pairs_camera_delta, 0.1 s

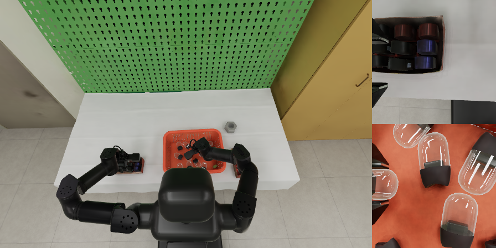R 129 228 1457, 19 42 89, -51 -73 46, 40. L -414 291 1320, 2 52 85, 2 85 -52, 53. Camera 1403, -2 -53 -85

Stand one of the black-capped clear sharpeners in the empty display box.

R: position x=-20 y=-4 z=+3 rotation rx=+0.2 ry=+5.0 rz=+8.1 grip=-40 | L: position x=+0 y=-7 z=-10 rotation rx=+0.2 ry=+0.1 rz=+0.0 grip=+1
